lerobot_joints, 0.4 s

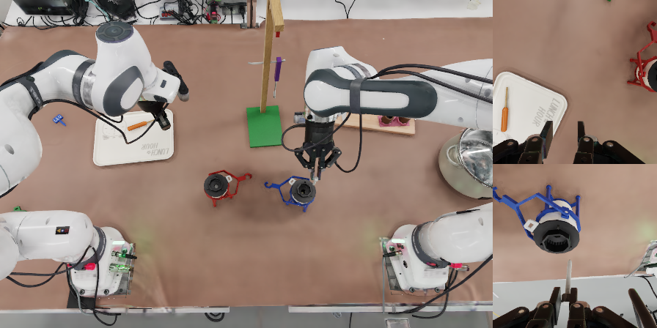R joints 13 0 32 -128 26 96 37, 182 -173 229, -66 -3 -75, 0 -100 4, 12. L joints 1 -25 -36 -141 -16 120 36, 341 281 265, 0 0 -100, -86 -51 0, 28. Camera -92 24 1045, 36 1 -93, 0 -100 -1
{"right_j1.pos": 12.6, "right_j2.pos": 0.2, "right_j3.pos": 32.3, "right_j4.pos": -127.8, "right_j5.pos": 26.0, "right_j6.pos": 95.9, "right_j7.pos": 36.8, "right_grip.pos": 14, "left_j1.pos": 1.1, "left_j2.pos": -25.4, "left_j3.pos": -35.7, "left_j4.pos": -141.2, "left_j5.pos": -15.7, "left_j6.pos": 119.6, "left_j7.pos": 36.1, "left_grip.pos": 33}

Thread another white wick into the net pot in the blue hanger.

{"right_j1.pos": 13.3, "right_j2.pos": 2.9, "right_j3.pos": 32.9, "right_j4.pos": -127.5, "right_j5.pos": 26.3, "right_j6.pos": 99.3, "right_j7.pos": 36.1, "right_grip.pos": 0, "left_j1.pos": 1.1, "left_j2.pos": -25.4, "left_j3.pos": -35.7, "left_j4.pos": -141.2, "left_j5.pos": -15.7, "left_j6.pos": 119.6, "left_j7.pos": 36.1, "left_grip.pos": 33}
